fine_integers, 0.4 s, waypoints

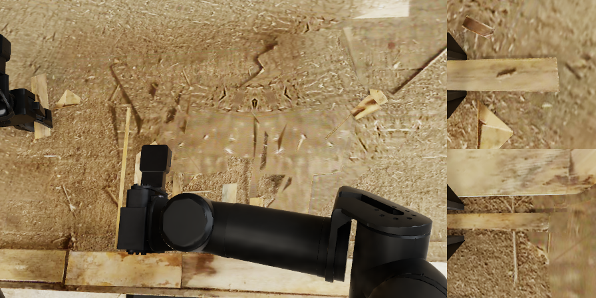R 184 16 17, 0 0 -100, 0 -100 0, 29. L 402 329 12, 0 0 -100, 18 -98 0, 34. Camera 137 -194 853, 23 14 -96, 3 -99 -13
18395,1597,1672,-31386,1,4,2926,40181,32856,1196,31278,2916,34,3426

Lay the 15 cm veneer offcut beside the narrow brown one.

18396,1598,1675,-31392,-20,14,2989,40180,32877,3922,31286,2918,7,2278
